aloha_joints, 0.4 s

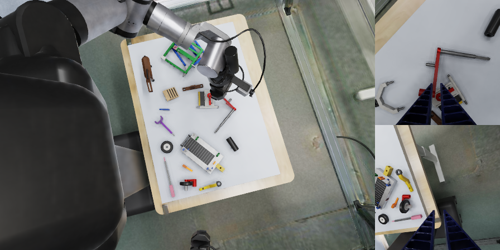R joints 5 -82 33 -132 -46 48 -19, 200 -292 153, 24 15 -96, -28 -93 -22, 17. L joints -42 44 -52 -77 59 53 96, 421 182 82, 23 -25 -94, -68 -73 3, 16. Camera 211 -50 995, 4 16 -99, 97 -24 0
[-0.732, 0.771, -0.909, -1.338, 1.027, 0.929, 1.683, 0.15, 0.081, -1.433, 0.570, -2.301, -0.803, 0.843, -0.340, 0.17]

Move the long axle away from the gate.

[-0.754, 0.754, -0.939, -1.264, 1.092, 0.885, 1.911, 0.15, 0.081, -1.433, 0.570, -2.301, -0.803, 0.843, -0.340, 0.16]
